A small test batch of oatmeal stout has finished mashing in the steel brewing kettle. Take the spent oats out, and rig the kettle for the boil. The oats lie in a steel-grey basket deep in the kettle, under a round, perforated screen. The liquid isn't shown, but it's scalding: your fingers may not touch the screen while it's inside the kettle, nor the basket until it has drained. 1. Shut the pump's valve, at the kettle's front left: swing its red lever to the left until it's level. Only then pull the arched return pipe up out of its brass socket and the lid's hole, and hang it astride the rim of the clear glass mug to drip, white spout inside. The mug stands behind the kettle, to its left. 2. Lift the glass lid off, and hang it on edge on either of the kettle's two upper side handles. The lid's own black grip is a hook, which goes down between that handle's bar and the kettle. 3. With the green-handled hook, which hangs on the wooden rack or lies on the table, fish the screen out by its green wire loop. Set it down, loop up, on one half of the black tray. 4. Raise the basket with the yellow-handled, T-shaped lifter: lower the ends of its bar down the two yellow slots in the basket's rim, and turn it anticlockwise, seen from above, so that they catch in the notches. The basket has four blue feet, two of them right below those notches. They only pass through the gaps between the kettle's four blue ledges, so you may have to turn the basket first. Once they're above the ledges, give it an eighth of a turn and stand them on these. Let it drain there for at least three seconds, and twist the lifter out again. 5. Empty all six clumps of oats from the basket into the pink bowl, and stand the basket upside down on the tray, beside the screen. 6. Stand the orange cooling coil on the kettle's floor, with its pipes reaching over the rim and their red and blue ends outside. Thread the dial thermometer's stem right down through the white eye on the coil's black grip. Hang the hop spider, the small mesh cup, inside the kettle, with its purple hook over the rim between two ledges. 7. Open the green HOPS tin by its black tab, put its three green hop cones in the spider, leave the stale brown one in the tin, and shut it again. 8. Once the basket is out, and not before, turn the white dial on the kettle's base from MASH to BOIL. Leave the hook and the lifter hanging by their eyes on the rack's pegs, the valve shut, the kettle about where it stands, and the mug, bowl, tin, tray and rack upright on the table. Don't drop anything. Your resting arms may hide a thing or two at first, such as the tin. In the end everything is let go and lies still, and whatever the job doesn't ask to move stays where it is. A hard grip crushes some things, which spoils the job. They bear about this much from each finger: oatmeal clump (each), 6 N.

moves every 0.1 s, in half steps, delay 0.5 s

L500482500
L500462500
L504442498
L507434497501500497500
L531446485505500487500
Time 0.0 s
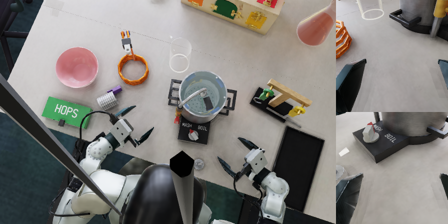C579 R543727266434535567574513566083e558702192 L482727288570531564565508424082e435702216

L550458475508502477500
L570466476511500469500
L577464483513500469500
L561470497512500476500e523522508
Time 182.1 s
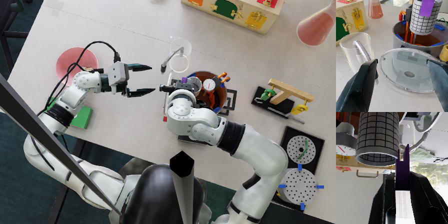C579 R510685305508571570401497514013e549650253 L490696308596522517517500401056e425679261

R493550499
R489544500e492508506
R489544500e490506506
R493532499
R495528498
R497530499
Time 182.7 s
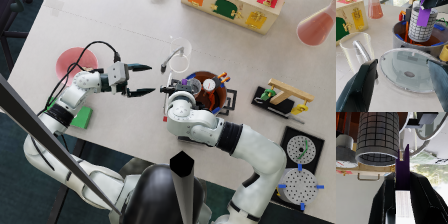C579 R510690305509570571401496516013e549653254 L490696308596522517517500401056e425679261

R497532497
R497530497
R497524497
R496524495
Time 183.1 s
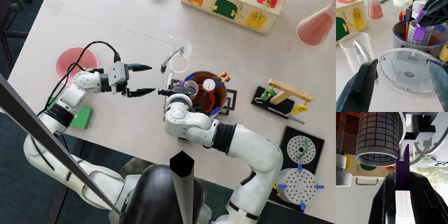C579 R509695306509570571401496516013e548654255 L490696308596522517517500401056e425679261

R497526497
R498528496e496502502
R500522496e496498502
R500512496
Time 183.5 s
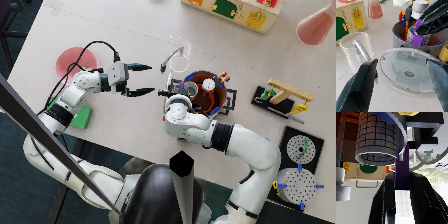C579 R509699306509570571401496516013e548656255 L490696308596522517517500401056e425679261

R500510494
R500508494
R500508496
R500508496
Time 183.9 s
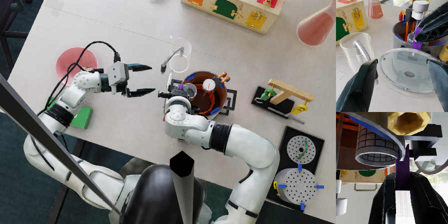C579 R509701306508570571401496515013e547657256 L490696308596522517517500401056e425679261

R500506496
R499504498
hold
hold
hold
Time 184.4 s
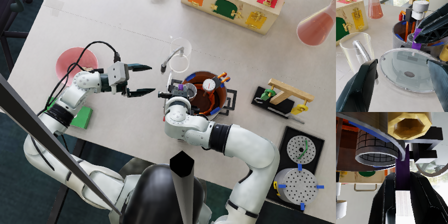C579 R509702306508570571401496515013e547657256 L490696308596522517517500401056e425679261

hold
R500500500501500502514
R500500500501500502514
R500500500501500502512
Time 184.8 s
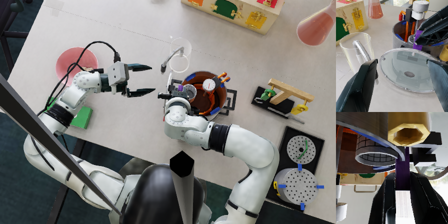C579 R509703305508570571401496515013e547657256 L490696308596522517517500401056e425679261

hold
hold
hold
hold
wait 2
